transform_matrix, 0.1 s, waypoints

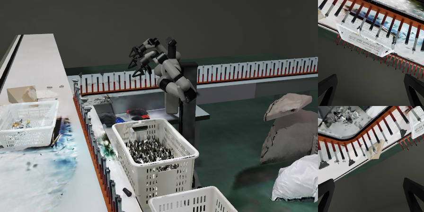R 321 -248 564, 78 0 -62, 30 88 37, 89. L 322 250 565, 78 1 -62, -31 87 -38, 90. Base. Camera 292 2203 1039, -7 -94 -34, -100 8 0
right matrix: -0.549 0.295 0.782 0.321 0.476 0.879 0.002 -0.248 -0.687 0.374 -0.623 0.564; gripper: 0.089
left matrix: -0.536 -0.313 0.784 0.322 -0.495 0.869 0.008 0.250 -0.684 -0.384 -0.621 0.565; gripper: 0.090
base: 0.000 0.000 0.000

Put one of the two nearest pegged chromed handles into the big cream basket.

base: 0.006 -0.004 -0.003
